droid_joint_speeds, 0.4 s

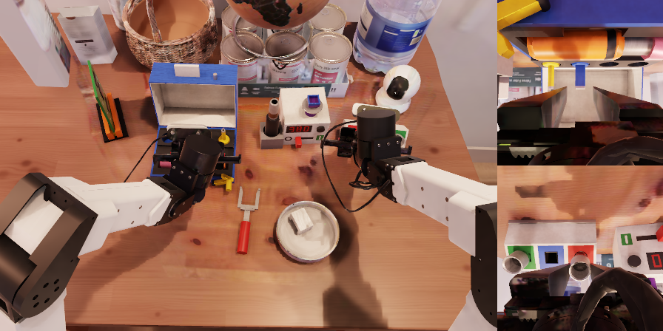R joints 12 108 60 6 15 12, 479 -228 79, 76 -7 -65, 10 100 0, 26. L joints -34 113 58 21 -27 -18, 458 101 72, 87 0 -50, 0 100 0, 30. Camera 4 -3 778, 49 1 -87, 3 -100 1

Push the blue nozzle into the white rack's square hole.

[-0.01, 0.10, 0.05, 0.05, -0.01, -0.01, 0.84, 0.00, 0.00, 0.00, 0.00, 0.00, 0.00, 0.65]
